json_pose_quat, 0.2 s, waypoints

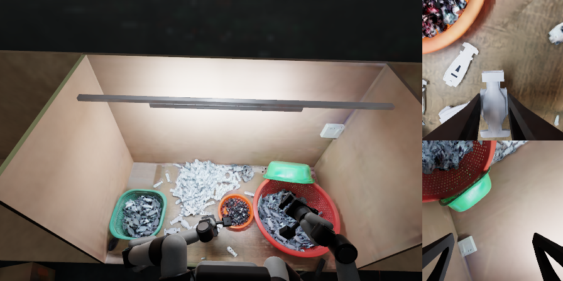R 277 -264 418, 77 1 -64, 33 85 41, 89. L 275 37 53, 3 -21 -98, -99 -17 0, 30. Camera -91 66 1234, 63 -1 -77, 1 -100 2
{"right": {"position": [0.277, -0.264, 0.418], "rotation": [0.405, 0.245, 0.873, 0.119], "gripper": 0.089}, "left": {"position": [0.275, 0.037, 0.053], "rotation": [0.068, 0.760, -0.641, 0.080], "gripper": 0.030}}

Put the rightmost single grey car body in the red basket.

{"left": {"position": [0.289, 0.018, 0.075], "rotation": [0.069, 0.749, -0.654, 0.083], "gripper": 0.000}}
